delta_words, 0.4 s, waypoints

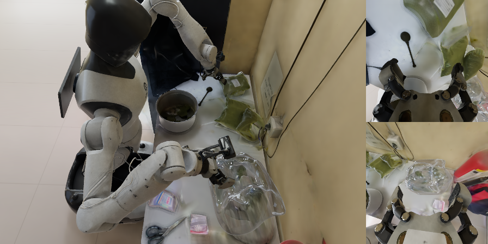R 161 782 368, 80 57 18, 22 1 -98, 120. L 198 989 1024, 34 93 13, 79 -21 -57, 120. Camera 1147, 0 81 59, 100 -1 0

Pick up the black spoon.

L left 57 down 73 away 16 tipaway 7 ccw 8 tipleft 10
